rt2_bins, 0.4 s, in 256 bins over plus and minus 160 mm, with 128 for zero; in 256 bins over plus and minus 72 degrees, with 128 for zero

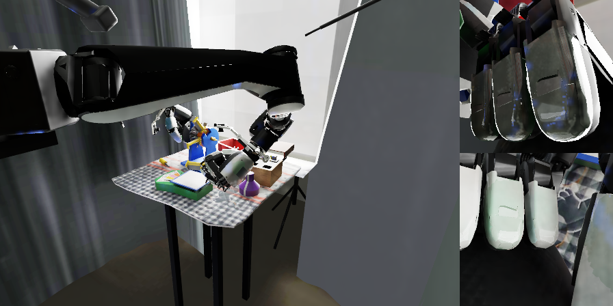R 333 -90 98, 35 71 -61, 79 13 60, 14, tips 52 93 64, 58 55 70, 21 78 1, 33 77 -15, 45 76 -30. L 480 155 90, -26 -78 -56, 96 -17 -21, 13, tips 28 -99 67, 31 -62 74, 12 -85 1, 27 -83 -11, 43 -81 -24. Camera -200 -564 416, 75 55 -37, 59 -81 0

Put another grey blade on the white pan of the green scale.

0 127 128 106 128 129 127 162 128 128 128 128 128 128 128 128 128 128 128 128 128 128 128 128 128 128 128 128 128 255 128 128 128 128 128 128 128 128 128 128 128 128 128 128 128
